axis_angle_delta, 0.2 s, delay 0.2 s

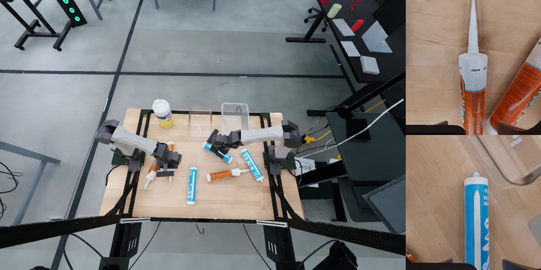R 30 -110 83, 18 29 -94, 86 -52 0, 73. L -12 228 82, 0 1 -100, -10 100 1, 73. Camera -291 23 1052, 41 0 -91, 2 -100 2

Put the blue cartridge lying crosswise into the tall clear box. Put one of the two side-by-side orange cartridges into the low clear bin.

right position: 0.4 0.5 -5.6; rotation: -0.91 -0.22 0.35 1.1
left position: -0.1 0.1 -5.3; rotation: 0.94 -0.22 -0.26 0.3
